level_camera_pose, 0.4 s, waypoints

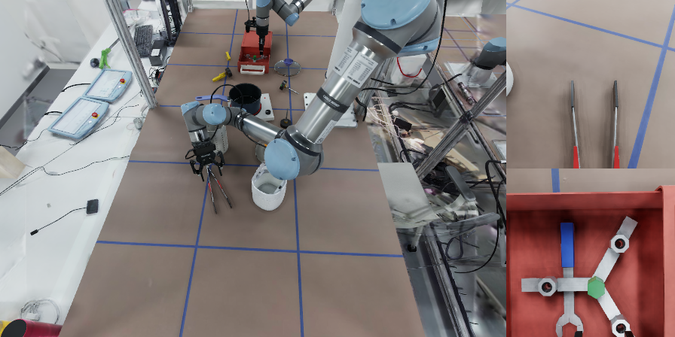R 51 934 1567, 0 100 0, 10 0 100, 40. L -181 952 619, 22 80 -56, -93 0 -37, 75. Camera 1017, 0 82 57, 100 0 0
R513733642500600500510500600040 L455738405522580444407500463075

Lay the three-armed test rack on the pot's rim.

R502741641500600500509500600040
